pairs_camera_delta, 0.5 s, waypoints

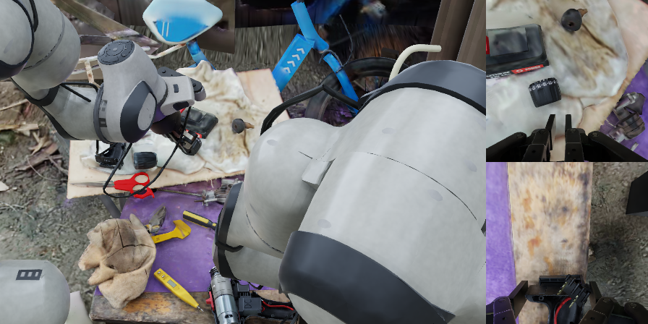R 106 279 1012, -1 72 69, 4 69 -72, 72. L -137 -39 1235, 26 45 85, 80 39 -45, 15. Camera 913, 0 -74 -68

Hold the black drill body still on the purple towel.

R: position x=+0 y=+0 z=+0 rotation rx=-0.2 ry=-0.1 rz=+0.0 grip=-41 | L: position x=+6 y=-20 z=+29 rotation rx=+2.5 ry=-10.5 rz=-10.0 grip=+51
